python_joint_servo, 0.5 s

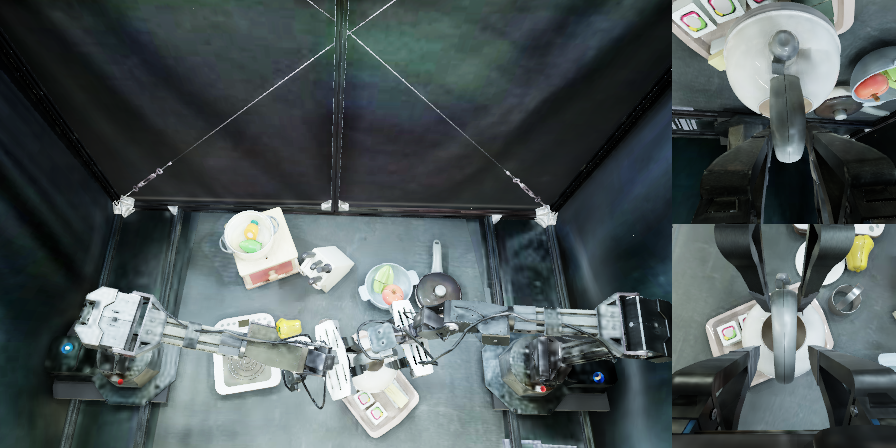R joints -7 -18 33 14 47 -29, 1 -116 186, -13 47 -87, 96 27 0, 42. L joints -6 13 2 19 43 146, -13 -67 175, 16 -54 -82, 96 28 0, 20. Camera -222 1 1247, 44 0 -90, 2 -100 2
right.servo_j([-0.117, -0.320, 0.577, 0.246, 0.823, -0.502])
right.gripper.move(0.042)
left.servo_j([-0.113, 0.230, 0.043, 0.330, 0.753, 2.555])
left.gripper.move(0.020)

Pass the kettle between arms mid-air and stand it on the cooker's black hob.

right.servo_j([-0.252, -0.534, 0.595, 0.281, 1.046, -0.598])
left.servo_j([-0.171, 0.002, 0.334, 0.394, 0.709, 2.449])
left.gripper.move(0.000)
